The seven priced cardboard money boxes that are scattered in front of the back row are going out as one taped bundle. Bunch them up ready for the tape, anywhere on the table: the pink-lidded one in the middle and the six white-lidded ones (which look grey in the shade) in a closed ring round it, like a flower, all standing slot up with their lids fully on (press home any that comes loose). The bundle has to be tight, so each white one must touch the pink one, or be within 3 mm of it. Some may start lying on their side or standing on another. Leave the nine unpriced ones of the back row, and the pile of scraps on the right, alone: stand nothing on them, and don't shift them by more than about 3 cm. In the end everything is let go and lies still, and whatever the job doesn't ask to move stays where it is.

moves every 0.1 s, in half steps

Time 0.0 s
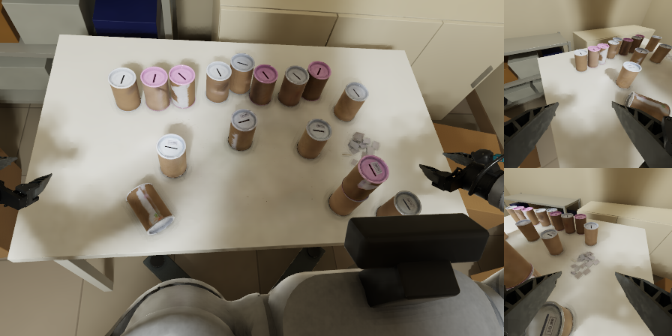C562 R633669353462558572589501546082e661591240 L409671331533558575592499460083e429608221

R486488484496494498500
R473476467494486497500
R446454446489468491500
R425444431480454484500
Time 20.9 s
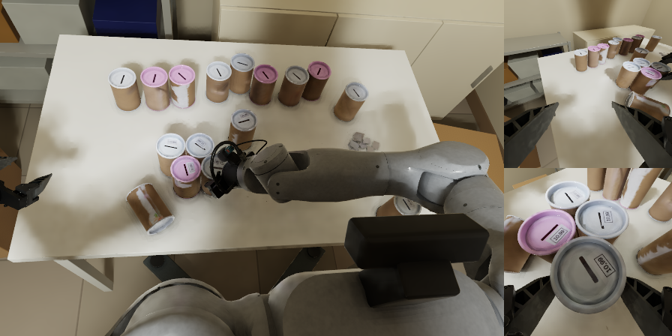C562 R501699347456582537564500577069e606628318 L409671331533558575592499460083e429608221

hold
hold
hold
R500500498500500500514
R500500498500500500514
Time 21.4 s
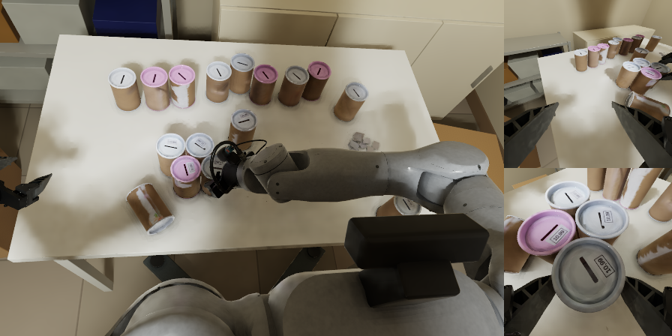C562 R501699347456582537564500577076e606628318 L409671331533558575592499460083e429608221

R500500500500500500511
hold
hold
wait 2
R519484492
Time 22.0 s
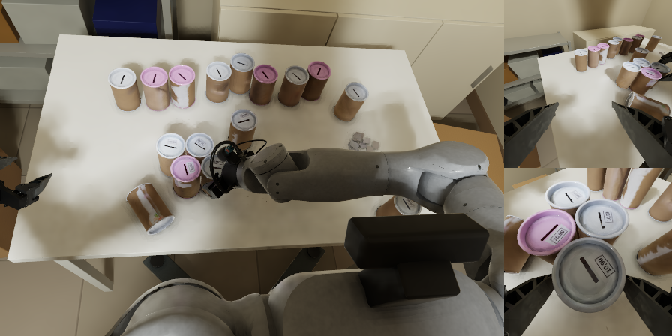C562 R502698347456582537564500577082e608627318 L409671331533558575592499460083e429608221

R536468484
R583454479500502500500
R619448479500506500500
R649456482500510500500
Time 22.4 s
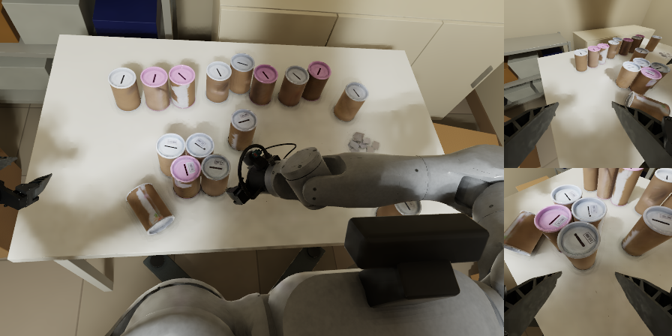C562 R518690341456582537565501576082e624622313 L409671331533558575592499460083e429608221

R655462485500510500500
R661470486500512498500
R663474486500514498500
R665480484500514498500
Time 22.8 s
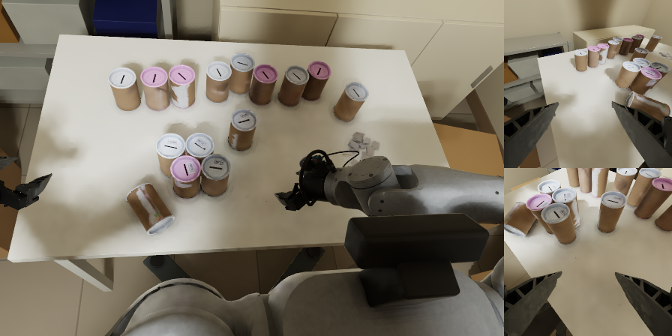C562 R547684337457581539569501572082e648611294 L409671331533558575592499460083e429608221

R667484484500516498500
R669492483500516496500
R669496483500516496500
R669498481500518498500
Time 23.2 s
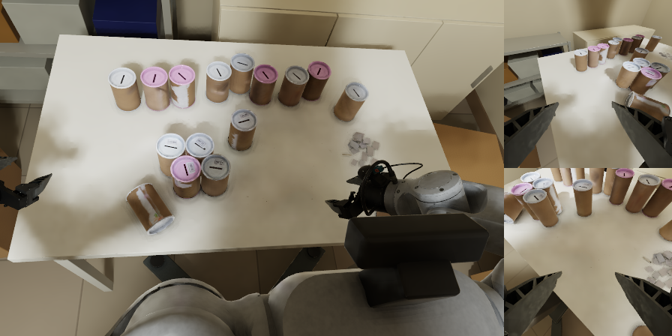C562 R578682333460581543574501567082e662597265 L409671331533558575592499460083e429608221

R669500479500518498500
R672504477498518496500
R673504479498516496500
R657502479498512496500
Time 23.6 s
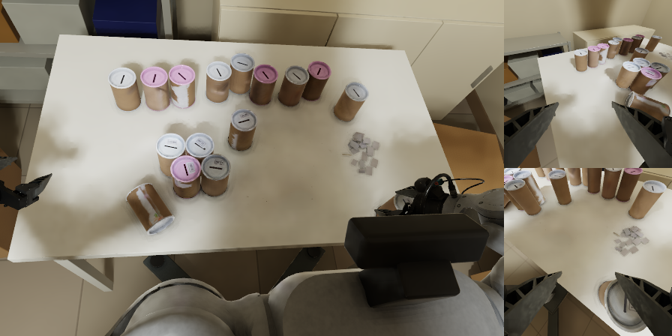C562 R604682329463581545578501562082e661586243 L409671331533558575592499460083e429608221

R643502482500512496500
R600500489500508498500
R569502492498506498500
R531500495
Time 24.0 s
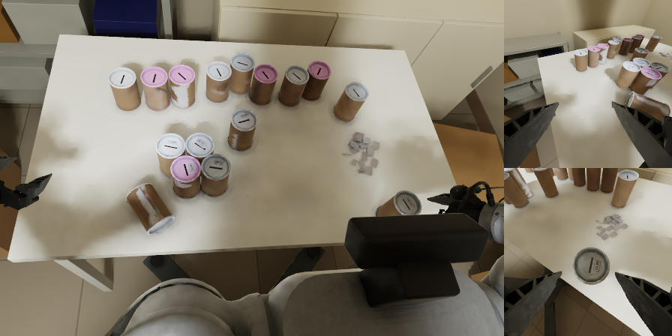C562 R625682326466582546581501558082e659581236 L409671331533558575592499460083e429608221

R514500500
hold
hold
R495522508
R488548515
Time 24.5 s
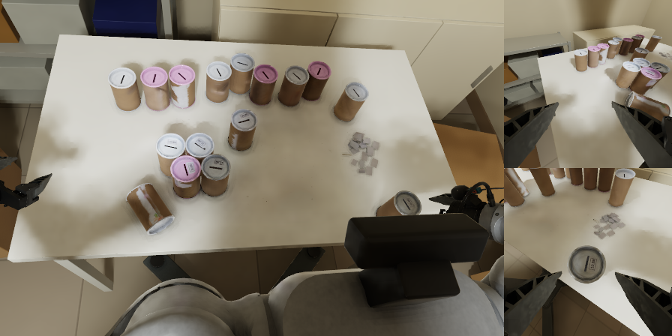C562 R626685327467582548582500557082e659582238 L409671331533558575592499460083e429608221

R480570518
R478580520
R482564516
R485544508
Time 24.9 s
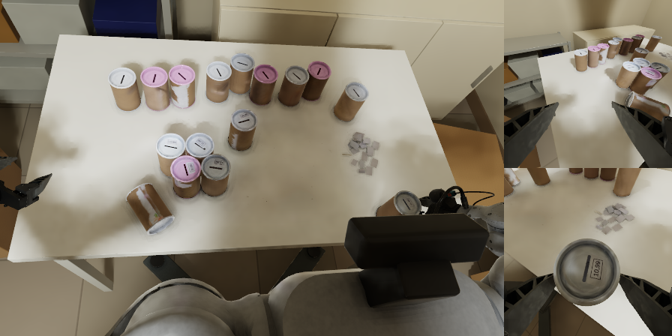C562 R623698330467582547582500557082e662588249 L409671331533558575592499460083e429608221

R493520505500500500478
R496508500500500500478
R500500500500500500487
R500500500500500500492
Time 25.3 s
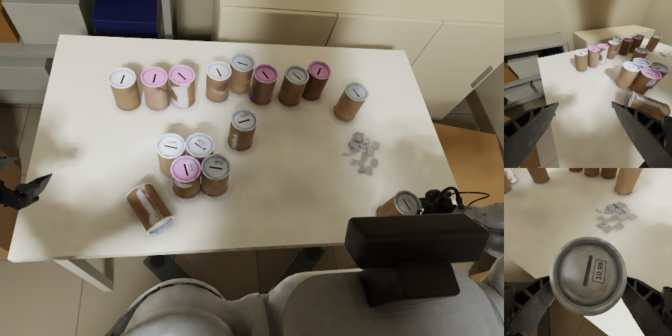C562 R623699331467582547582500557069e662589251 L409671331533558575592499460083e429608221

R500500500500500500492
R500500500500500500492
R476490497
R454480497
R402476493500502502490
R370478494502506500490
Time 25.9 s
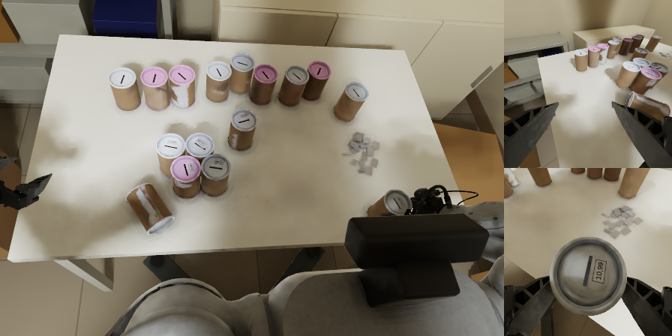C562 R612697330470582548584498554069e662591253 L409671331533558575592499460083e429608221

R337482486500504504490
R331488483500504504490
R329490485500504504490
R323492482500502504490
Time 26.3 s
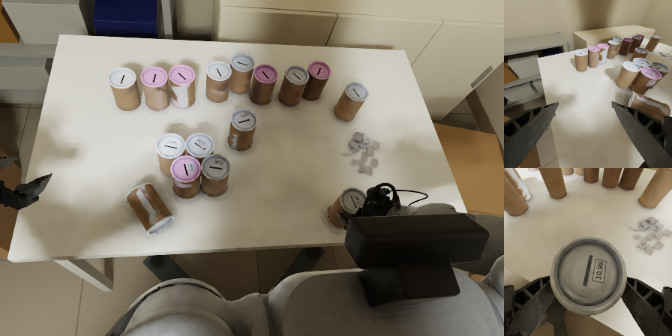C562 R586695328474582550588498548069e662599267 L409671331533558575592499460083e429608221

R321492480500502504490
R319492478499502506490
R317492480501502506490
R321496480499504506490
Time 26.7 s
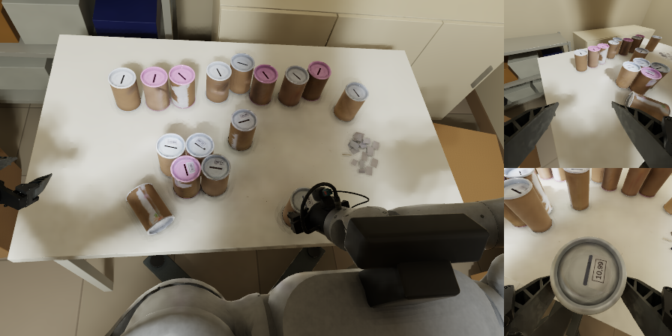C562 R555694326478582553591497542069e645619297 L409671331533558575592499460083e429608221

R319496478499504506490
R321494478500504504490
R321496478500504504490e311554551
R323494482499504506490e308516545
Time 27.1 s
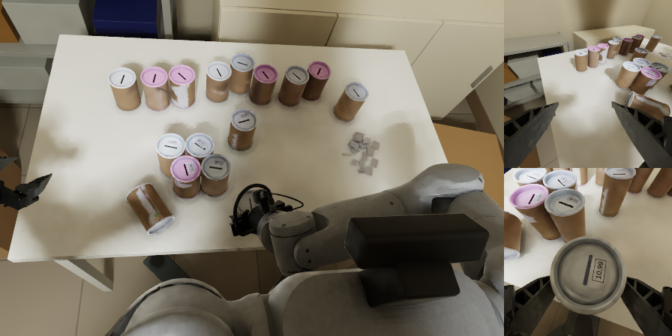C562 R523695323481583553593499536069e610636312 L409671331533558575592499460083e429608221

R343496499502502504490
R362498513
R411506522
R449508525e451478511
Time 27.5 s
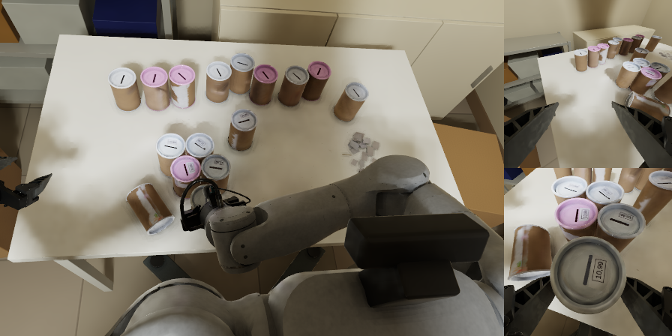C562 R496696325480582553594501535069e585636314 L409671331533558575592499460083e429608221

R482506518e478476514
R494494513
R498496504
hold
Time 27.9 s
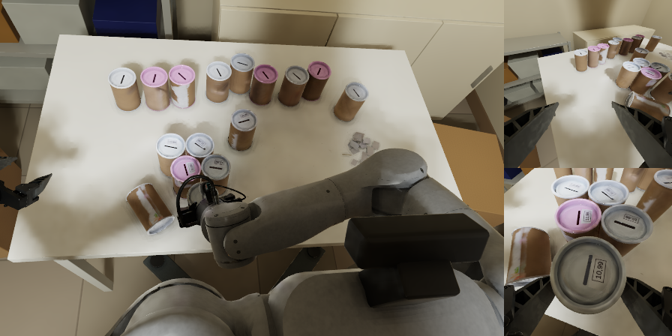C562 R495697327480582554594500535069e583634316 L409671331533558575592499460083e429608221

hold
R499504512
R500510522
R502512522
R504510519e495478511
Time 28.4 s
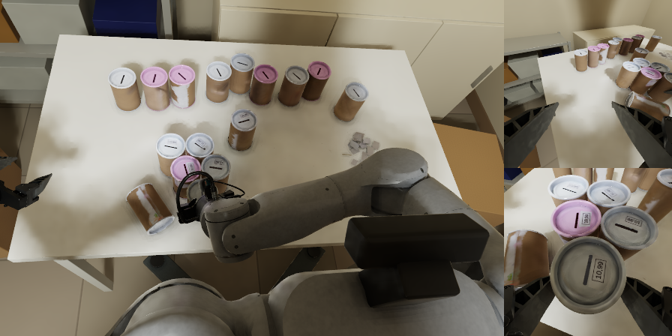C562 R495699329480582553594501535069e583633316 L409671331533558575592499460083e429608221

R503506512e490474515
R500498514
R499498506
hold
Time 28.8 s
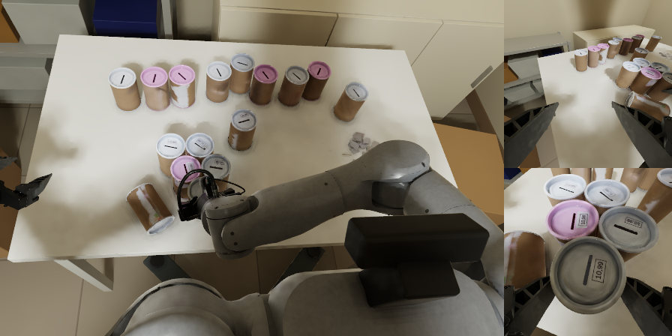C562 R495699331480582554594500535069e582630318 L409671331533558575592499460083e429608221

hold
hold
R500500500500502500515
R500500500500502500515
R500500500500500500511
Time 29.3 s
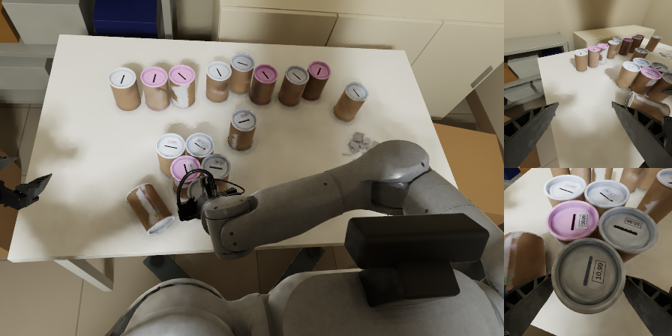C562 R495699331480582554594500534080e582630318 L409671331533558575592499460083e429608221

hold
hold
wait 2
R503484492 L518508500492496501500
R506468487 L534514500484490502500
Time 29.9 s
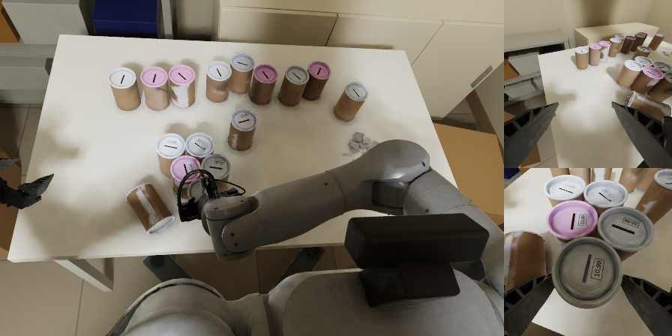C562 R495698330481582554594500534082e582630318 L410672331531560574593498462083e429608221

R504444484 L559518498470484503500
R503432488502500502500e493446525 L569522498459478504500
R501414490504498502500e489426531 L570516500460480500500
R502400496508496501500 L563514499460480496500
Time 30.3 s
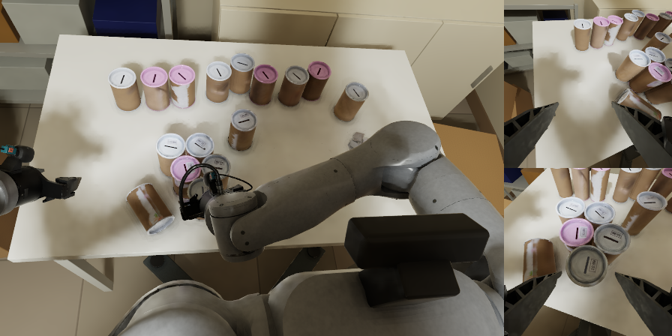C562 R497684327481582554594500534082e582620323 L422677329519581556598490482083e429607220

R510398503508498503500 L552512502462482494500
R521404510506498505500e515396528 L552512504467484492500
R555418532510496503500 L544512503469482492500
R586432544512498503500 L542512503469482491500
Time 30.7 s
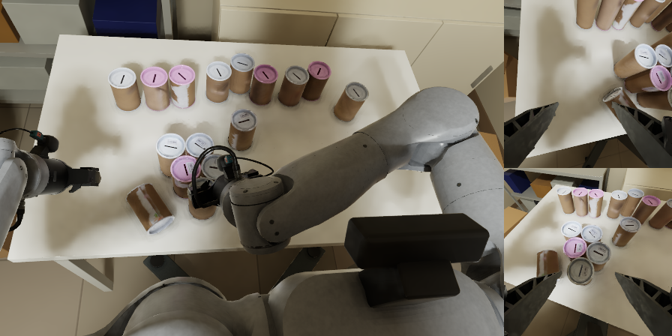C562 R502668328478580556593500536082e586605327 L430680329517590539598482499083e426606228

R619460553510500503500e633426501 L540512502469480489500e481458564
R634476559509498505500e655420483 L536514500469480489500
R653486567512500501500 L537518496467478486500
R660492566512500501500 L538518498466476484500
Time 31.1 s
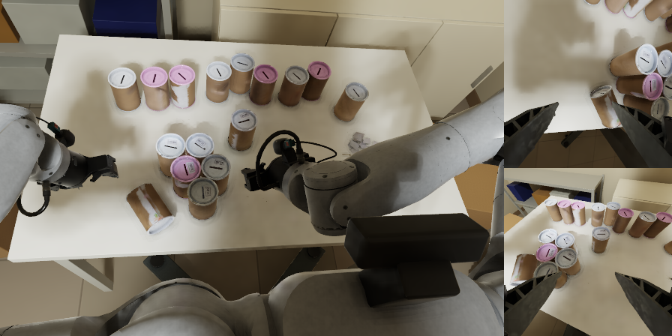C562 R529663339472574561591500541082e619592321 L441682329524595519593472523083e423597243

R663498558510502503500 L542520499466474480500
R667500555508504505500 L546522499468472478500
R668504547508504505500 L547524497470474481500
R672506541509506505500 L549524495472476481500
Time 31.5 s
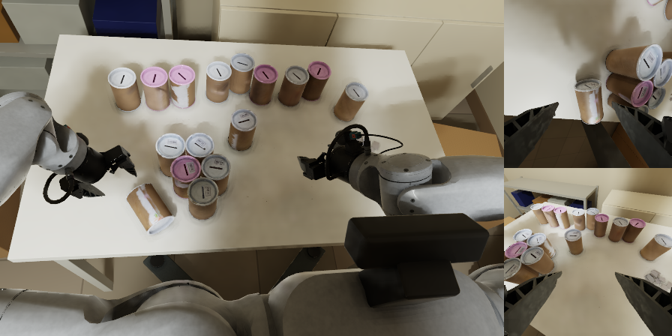C562 R559663349467569565589500545082e651592293 L452686329538592505580465548083e423592256

R674510529509506505500 L539520496479482486500
R677512522508506505500 L528518497487488491500
R677516516507508507500 L514510498494494495500
R680516510507510507500 L502504498e503486510
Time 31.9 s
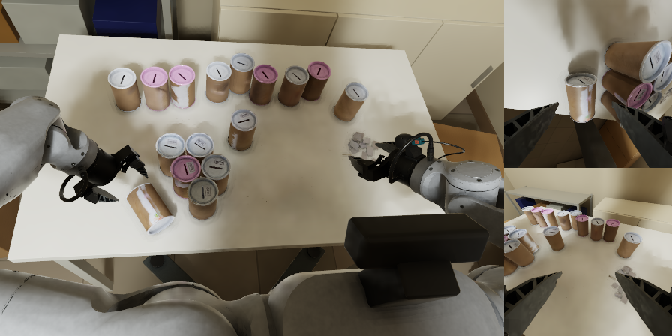C562 R590665353463563568588500548082e662600253 L457689329544590500574464556083e424591261

R679520504506508505500 L500502500e503484508
R677522502506506503500
R661520502504506502500
R645520500504504500500
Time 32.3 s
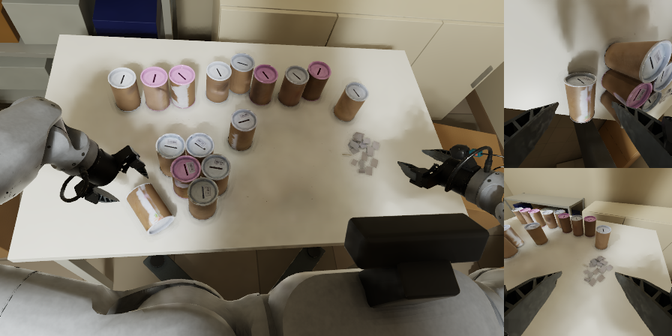C562 R621668353461559571588501547082e660602236 L457689329544590500574464556083e424589262

R602512501
R570510500
R530504501
R512502501
